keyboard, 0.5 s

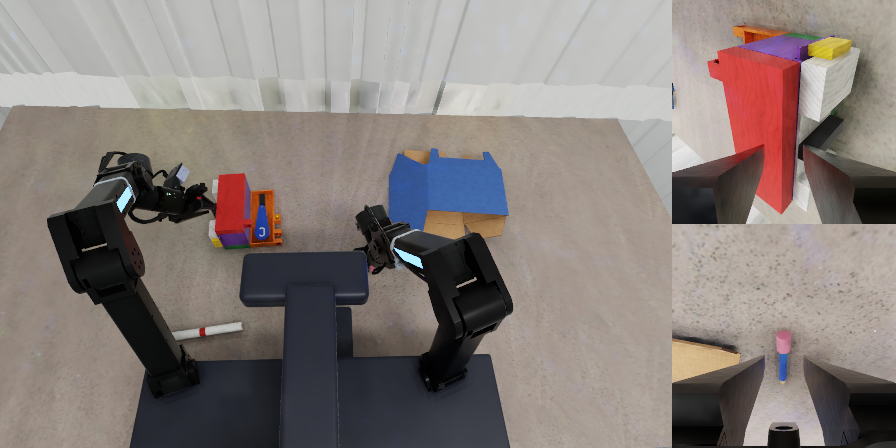R 104 902 396, -3 97 25, -99 1 -16, 34. L -307 824 505, 57 77 30, -79 61 -8, 29. Camera 945, 1 87 49, 100 -1 0

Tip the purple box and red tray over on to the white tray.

L> d14 f13 w7 j1 x1
